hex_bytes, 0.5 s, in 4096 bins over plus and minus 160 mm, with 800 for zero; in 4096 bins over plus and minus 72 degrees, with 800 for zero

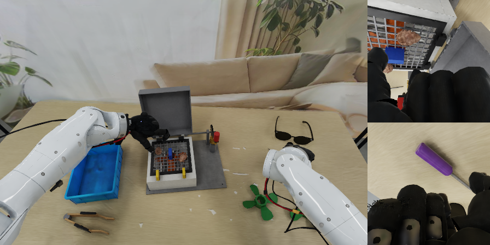R 333 647 383, -13 95 29, -91 0 -41, 39, tips -23 -106 223, -16 -164 199, -1 -115 125, 6 -114 112, 16 -123 108. L -132 586 439, 31 91 -27, 66 0 75, 45, tips -19 117 210, -2 170 198, 0 121 121, 2 119 99, 18 123 95. Camera 721, -4 74 68, 100 5 0

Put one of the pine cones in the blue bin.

8D67318988488078A08C78008008008008008008008008008008008008008008007FA7FF8047FD7FE800848800800800800800800800800800800800800800800800
